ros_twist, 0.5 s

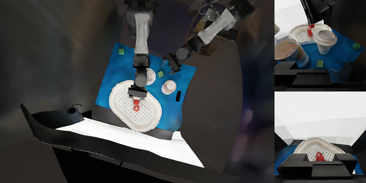R 567 -76 113, 85 14 -51, 17 -99 0, 25. L 344 17 61, 67 -48 -56, -58 -82 1, 55. Camera 660 -36 1505, -10 -4 -99, -34 94 0

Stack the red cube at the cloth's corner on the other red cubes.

right_twist: {linear: {x: 0.045, y: 0.025, z: -0.021}, angular: {x: 0.01, y: -0.01, z: 0.07}}
right_gripper: {position: 0.006}
left_twist: {linear: {x: 0.041, y: -0.008, z: -0.022}, angular: {x: 0.05, y: -0.02, z: 0.07}}
left_gripper: {position: 0.055}
